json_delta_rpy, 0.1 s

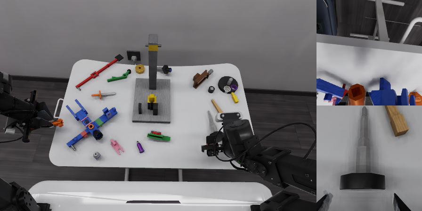R 231 -225 52, 54 7 -84, 10 -100 -1, 63. L 275 339 62, 5 -39 -92, 99 14 0, 17. Camera 0 -1 700, 48 -2 -88, 1 -100 3

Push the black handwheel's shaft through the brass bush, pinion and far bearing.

{"right": {"position": {"x": 6.4, "y": 1.2, "z": -6.9}, "rotation": {"roll": 0.1, "pitch": -0.2, "yaw": -0.1}, "grip": 0.73}, "left": {"grip": 0.00}}
